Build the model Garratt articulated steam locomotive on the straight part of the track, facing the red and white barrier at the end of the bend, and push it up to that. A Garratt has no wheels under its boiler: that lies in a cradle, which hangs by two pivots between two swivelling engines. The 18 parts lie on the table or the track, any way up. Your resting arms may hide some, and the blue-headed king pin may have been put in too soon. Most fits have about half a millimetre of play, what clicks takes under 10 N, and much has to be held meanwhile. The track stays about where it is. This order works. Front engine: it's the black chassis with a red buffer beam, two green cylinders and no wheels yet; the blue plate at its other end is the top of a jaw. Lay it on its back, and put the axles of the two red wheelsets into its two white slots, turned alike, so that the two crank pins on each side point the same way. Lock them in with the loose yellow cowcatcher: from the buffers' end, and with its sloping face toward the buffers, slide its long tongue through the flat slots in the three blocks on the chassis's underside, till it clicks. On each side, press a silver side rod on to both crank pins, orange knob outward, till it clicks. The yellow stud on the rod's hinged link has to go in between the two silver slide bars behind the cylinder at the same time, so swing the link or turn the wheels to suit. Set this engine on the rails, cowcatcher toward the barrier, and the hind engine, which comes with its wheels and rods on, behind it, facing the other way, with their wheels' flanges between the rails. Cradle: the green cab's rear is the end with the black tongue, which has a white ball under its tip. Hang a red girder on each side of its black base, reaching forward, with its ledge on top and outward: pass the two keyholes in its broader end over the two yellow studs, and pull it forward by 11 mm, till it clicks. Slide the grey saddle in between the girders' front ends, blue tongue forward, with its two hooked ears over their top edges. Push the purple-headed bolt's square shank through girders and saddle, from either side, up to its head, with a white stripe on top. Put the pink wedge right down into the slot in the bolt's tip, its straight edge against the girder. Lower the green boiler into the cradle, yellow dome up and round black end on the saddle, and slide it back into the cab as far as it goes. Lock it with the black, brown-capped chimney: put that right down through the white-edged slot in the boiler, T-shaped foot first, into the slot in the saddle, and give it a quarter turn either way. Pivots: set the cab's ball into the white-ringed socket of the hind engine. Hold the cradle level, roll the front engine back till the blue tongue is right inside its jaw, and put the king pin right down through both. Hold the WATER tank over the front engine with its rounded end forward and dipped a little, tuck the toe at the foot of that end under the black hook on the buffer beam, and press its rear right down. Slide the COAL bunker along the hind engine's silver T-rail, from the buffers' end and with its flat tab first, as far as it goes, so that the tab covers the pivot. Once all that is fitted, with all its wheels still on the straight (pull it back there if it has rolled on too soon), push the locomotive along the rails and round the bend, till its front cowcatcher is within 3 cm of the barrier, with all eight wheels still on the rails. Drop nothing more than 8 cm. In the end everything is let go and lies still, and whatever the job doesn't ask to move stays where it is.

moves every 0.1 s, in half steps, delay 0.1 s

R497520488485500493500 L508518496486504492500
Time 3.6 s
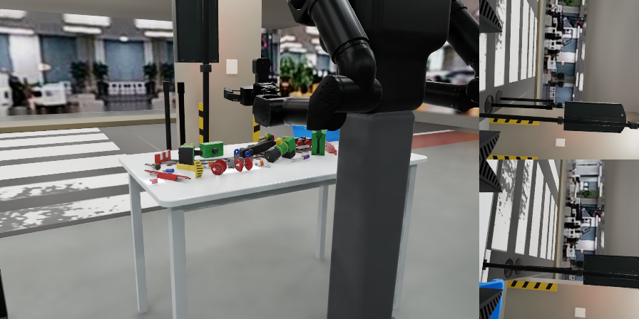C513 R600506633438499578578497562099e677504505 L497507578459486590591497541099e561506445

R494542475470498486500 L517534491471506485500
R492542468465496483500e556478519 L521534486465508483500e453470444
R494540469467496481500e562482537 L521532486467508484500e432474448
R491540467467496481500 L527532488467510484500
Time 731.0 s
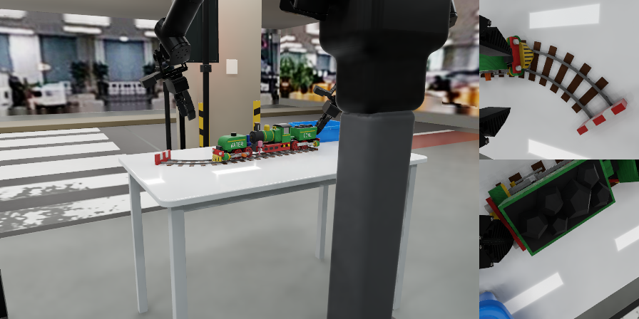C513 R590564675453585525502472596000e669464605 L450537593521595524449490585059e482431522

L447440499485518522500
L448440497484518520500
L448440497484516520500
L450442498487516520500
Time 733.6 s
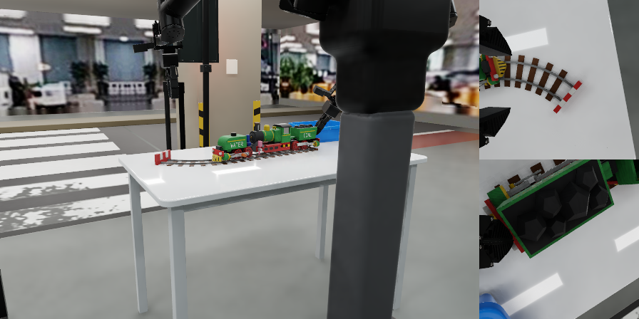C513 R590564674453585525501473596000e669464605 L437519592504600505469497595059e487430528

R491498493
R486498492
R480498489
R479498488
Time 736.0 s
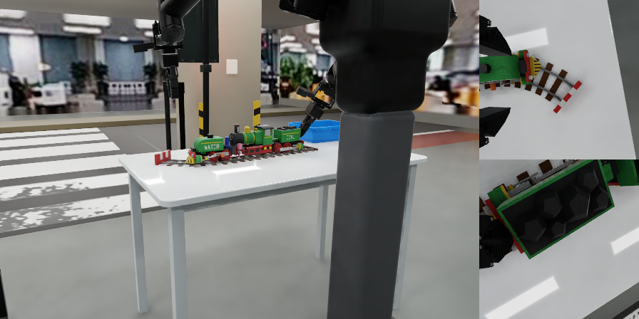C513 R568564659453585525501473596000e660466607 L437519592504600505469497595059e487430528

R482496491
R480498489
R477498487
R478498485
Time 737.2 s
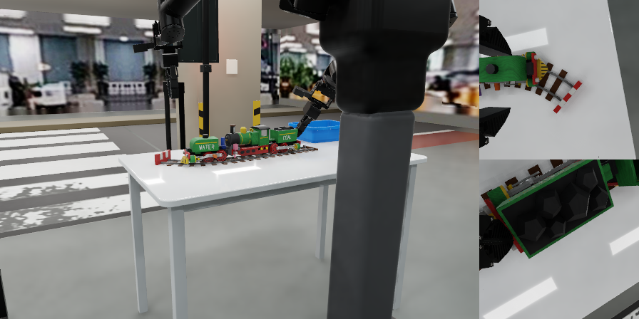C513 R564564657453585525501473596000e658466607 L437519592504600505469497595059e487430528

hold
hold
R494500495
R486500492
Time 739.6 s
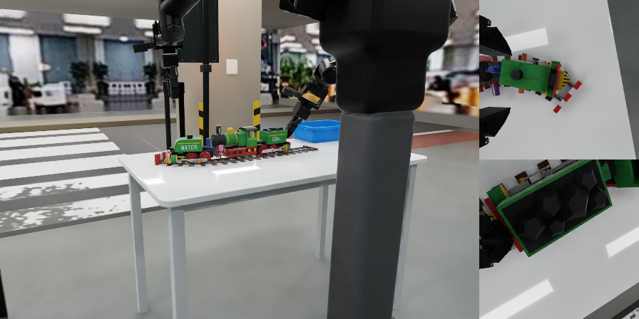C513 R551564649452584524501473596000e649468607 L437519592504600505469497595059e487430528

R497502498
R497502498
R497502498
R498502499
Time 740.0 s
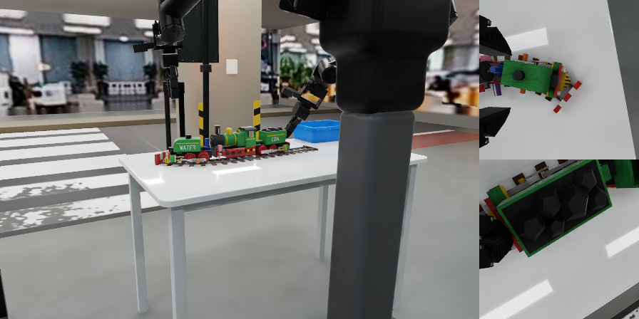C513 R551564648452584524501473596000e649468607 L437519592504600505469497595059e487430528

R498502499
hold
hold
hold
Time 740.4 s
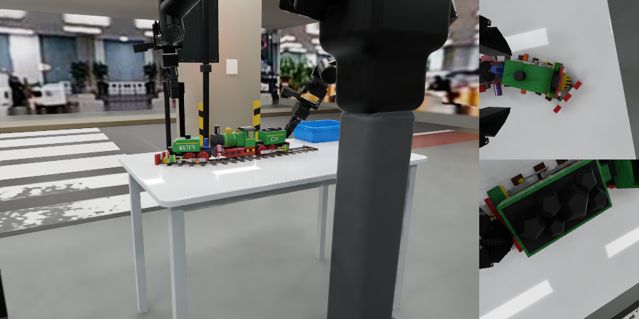C513 R550564648452584524501473596000e649468607 L437519592504600505469497595059e487430528

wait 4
R511498509
R523496516
R537480524
R540464527
R531444525503500500540
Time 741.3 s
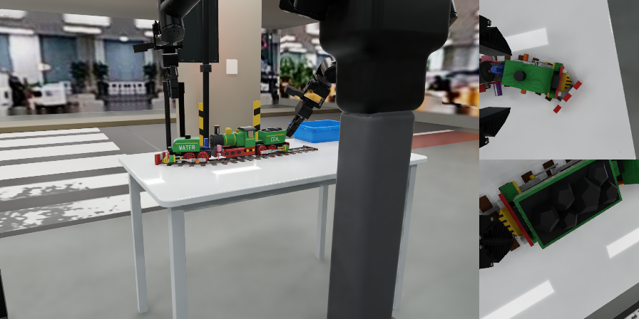C513 R555562651452585524501474596000e652467607 L437519592504600505469497595059e487430528

R525436520503500500540
R514432514502500501540
R513436513500500500535
R508454509500500500523
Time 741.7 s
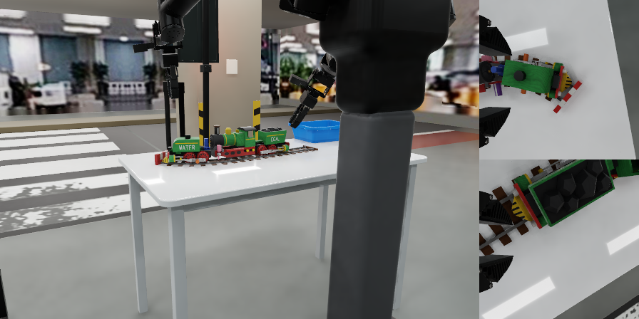C513 R560549654453585524501473596046e659460608 L437519592504600505469497595059e487430528

R505470509502500501513
R506488502500500500505
R505494504
R502496501
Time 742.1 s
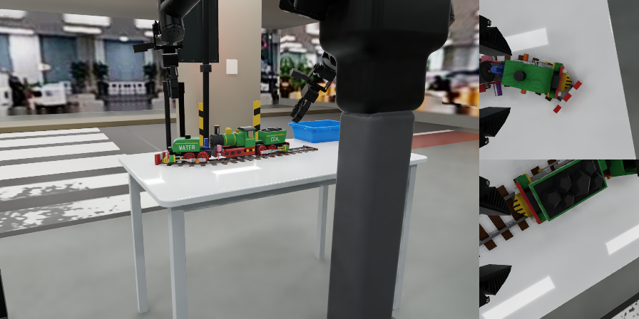C513 R561546655453585524501473596058e660458609 L437519592504600505469497595059e487430528

R502496504
R502496504
R502496504
R502498501
R502498501
hold
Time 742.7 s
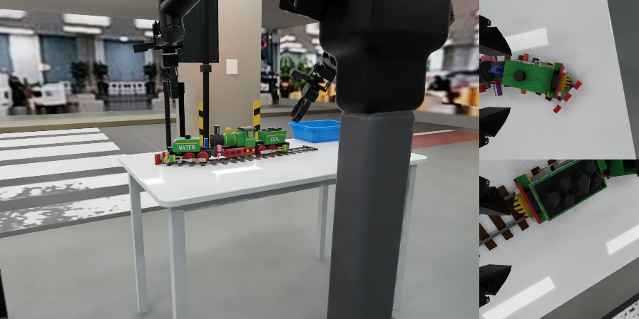C513 R561545655453585524501473596058e660458609 L437519592504600505469497595059e487430528

hold
hold
hold
hold
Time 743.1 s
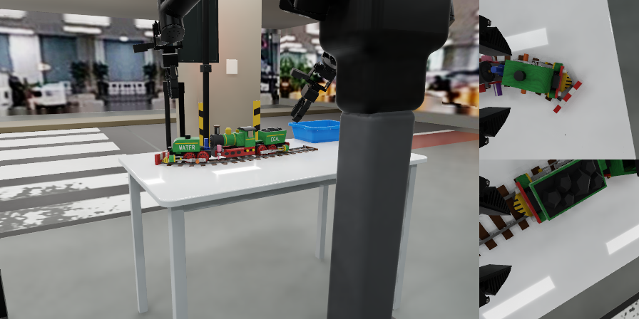C513 R561545655453585524501473596058e660458609 L437519592504600505469497595059e487430528

hold
hold
hold
hold
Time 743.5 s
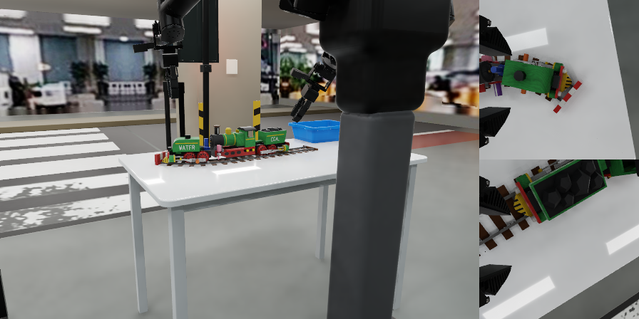C513 R561545655453585524501473596058e660458609 L437519592504600505469497595059e487430528

hold
hold
hold
hold
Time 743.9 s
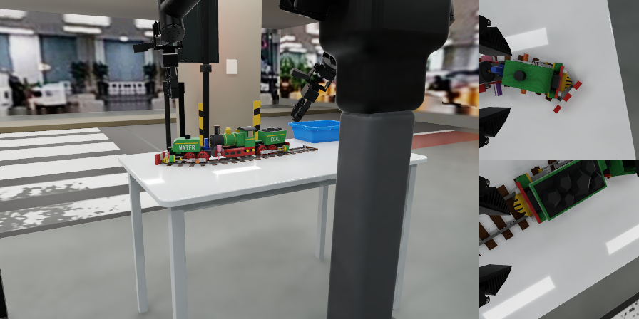C513 R561545655453585524501473596058e660458609 L437519592504600505469497595059e487430528

done
